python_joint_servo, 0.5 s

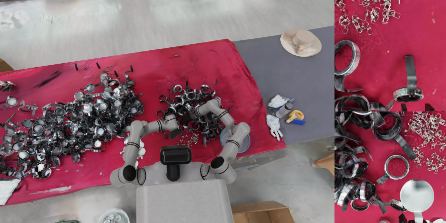R joints 54 77 -114 -69 -80 -76 302, 394 -88 192, 5 56 -83, -100 8 0, 11. L joints -87 -108 139 57 121 85 -106, 403 46 100, 28 19 -94, -54 84 0, 36. Camera -170 31 1421, 47 -2 -88, -6 -100 -1
right.servo_j([0.935, 1.351, -1.993, -1.200, -1.395, -1.322, 5.265])
right.gripper.move(0.011)
left.servo_j([-1.524, -1.891, 2.432, 1.003, 2.107, 1.483, -1.856])
left.gripper.move(0.036)

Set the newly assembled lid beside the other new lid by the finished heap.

right.gripper.move(0.000)
left.servo_j([-1.504, -1.993, 2.485, 1.004, 2.161, 1.456, -1.954])
